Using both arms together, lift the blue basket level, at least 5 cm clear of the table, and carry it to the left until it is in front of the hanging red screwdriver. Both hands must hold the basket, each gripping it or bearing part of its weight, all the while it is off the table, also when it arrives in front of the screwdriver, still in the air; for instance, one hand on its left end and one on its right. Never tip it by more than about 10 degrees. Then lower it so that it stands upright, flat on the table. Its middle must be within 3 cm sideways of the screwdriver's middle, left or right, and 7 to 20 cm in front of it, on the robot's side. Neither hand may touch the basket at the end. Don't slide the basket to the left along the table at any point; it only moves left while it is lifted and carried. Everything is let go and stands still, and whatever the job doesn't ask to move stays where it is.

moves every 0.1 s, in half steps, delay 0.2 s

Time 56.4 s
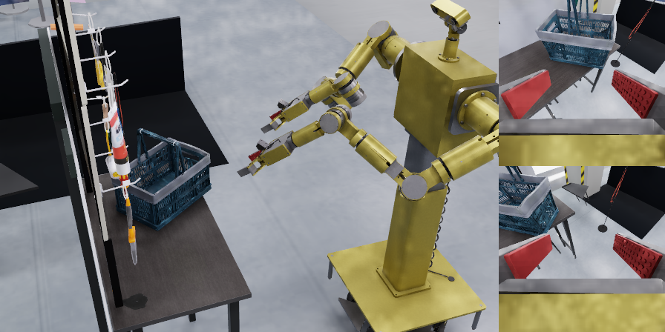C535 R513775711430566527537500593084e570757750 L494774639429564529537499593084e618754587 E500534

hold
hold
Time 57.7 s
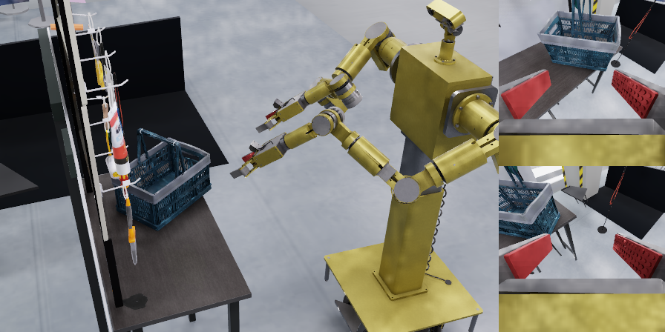C535 R508774708430565529539501592084e566756746 L488774637429564530538499592084e611754583 E500534

B517509493
B517509494
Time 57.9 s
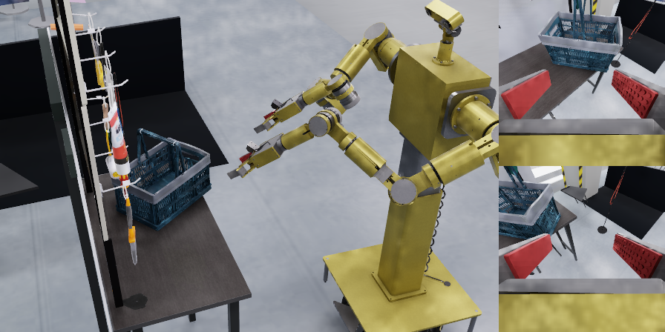C535 R507774707430565530539501592084e564756745 L486774636430564530539499592084e608754581 E500534

B517509494
B517510493
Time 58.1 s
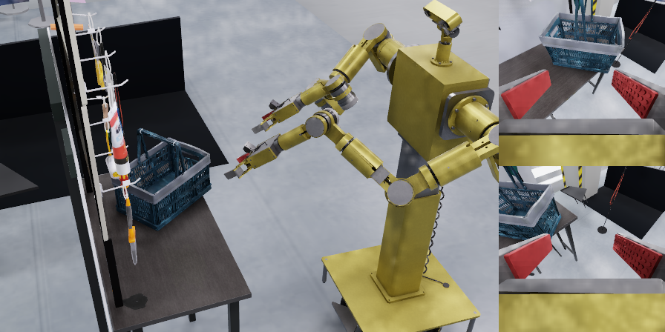C535 R505774707430565530540501592084e563756744 L484774636430564531539499592084e606754580 E500534

B517510493
B517510494
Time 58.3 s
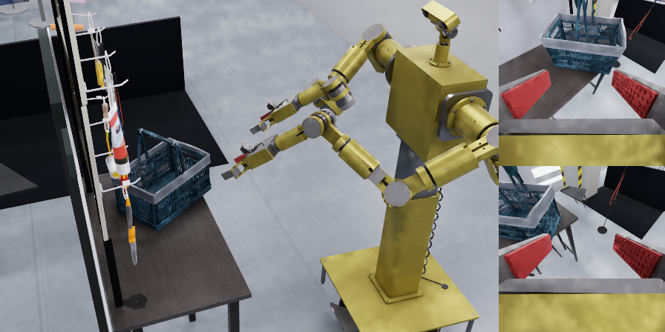C535 R503774706430565531541501591084e561756742 L481774635430564531540499592084e603754578 E500534

B517509494
B517509493
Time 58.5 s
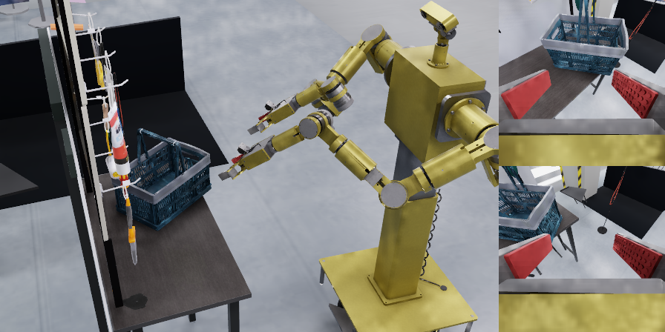C535 R501774705431565531541501591084e559756742 L479774634430564532541499591084e601754577 E500534

B518509493
B518510493
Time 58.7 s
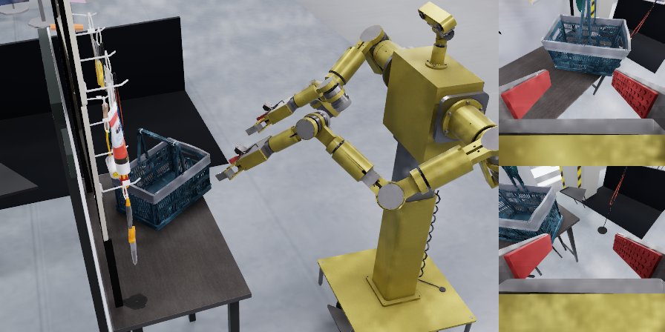C535 R500774704431565531542501591084e558756740 L477774634430564532541499591084e598754576 E500534

B517510493
B517510494
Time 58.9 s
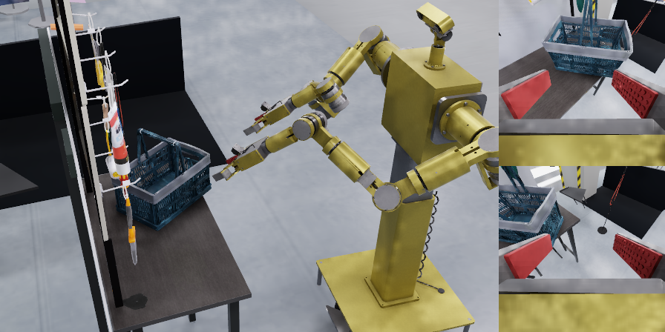C535 R497774703431565532543501591084e556756739 L474774633431564533542499591084e595754574 E500534

B517510494
B517509493
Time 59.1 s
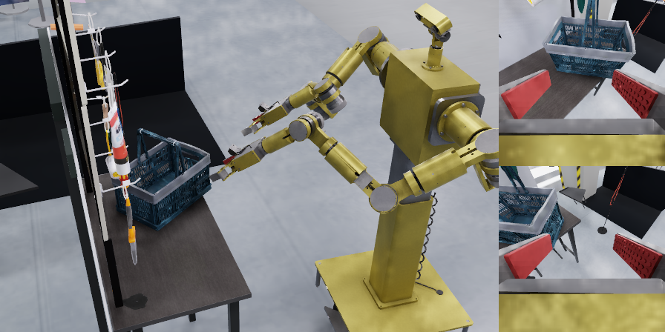C535 R496774703431565532543501590084e555756738 L472774632431564533542499591084e593754573 E500534

B517509493
B517509493
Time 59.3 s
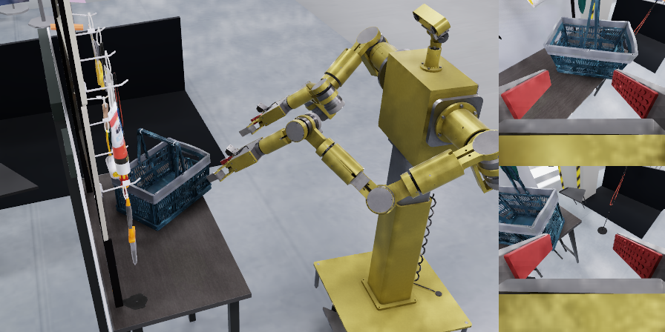C535 R494774702431565533543501590084e553756737 L470774632431564533543499590084e590754572 E500534

B517510493
B517510494
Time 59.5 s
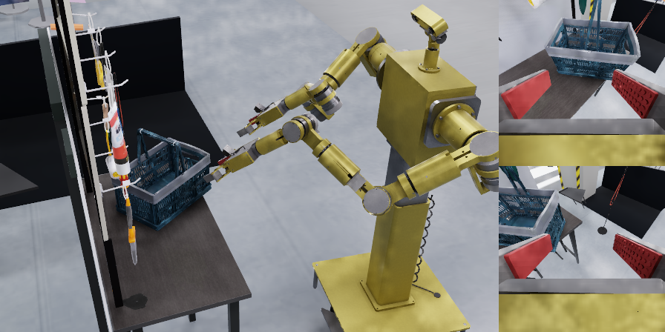C535 R492774701432565533544501590084e552756736 L468774631431564534543499590084e588754570 E500534

B517510494
B517510494
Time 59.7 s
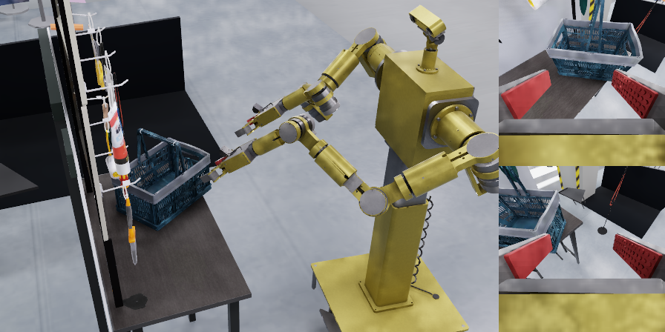C535 R490774700432565534545501589084e550756735 L465774631432564534544499590084e584754569 E500534

B517509493
B517509493
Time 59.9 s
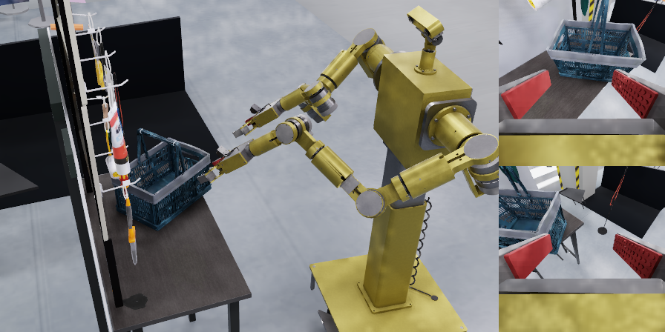C535 R489774700432565534545501589084e548756734 L463774630432564535545499590084e582754568 E500534

B517509493
B517510493
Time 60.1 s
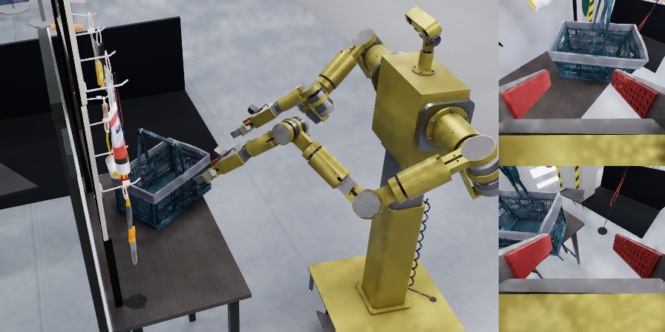C535 R487774699432565534546501589084e547756733 L461774630432564535545499589084e580754567 E500534

B517510494
B517510494
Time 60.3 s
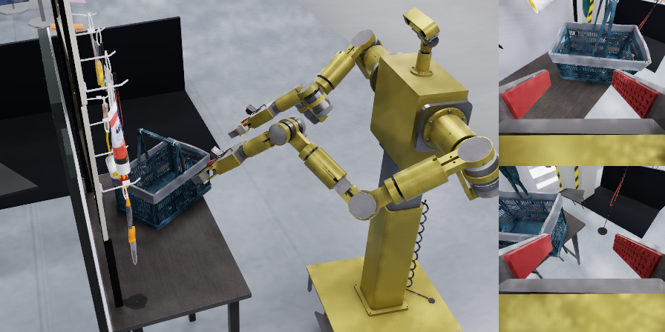C535 R485774698432565535546501589084e545756732 L458774629432564536546499589084e576754565 E500534

B517510493
B517509493
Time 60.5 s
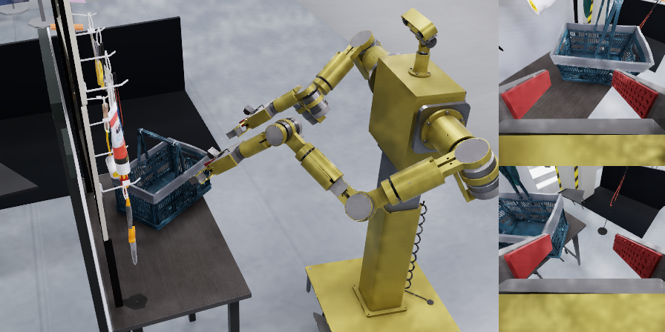C535 R483774698433565535547501588084e544756731 L457774629432564536546499589084e574754564 E500534

B517509493
B517509493
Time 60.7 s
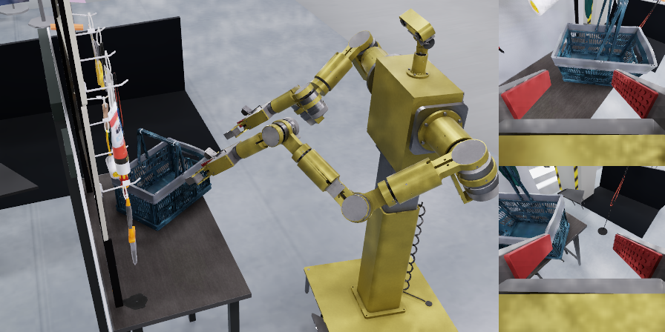C535 R482774697433565536547501588084e542756730 L454774628433564536547499588084e572754563 E500534

B517510494
B517510494
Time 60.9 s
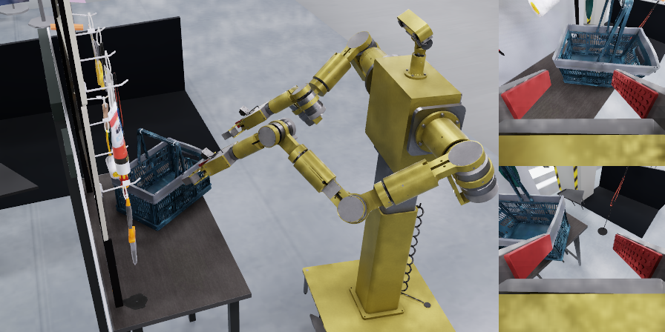C535 R479774696433565536548501588084e540756728 L452774628433564537548499588084e568754561 E500534

B517510493
B517510493
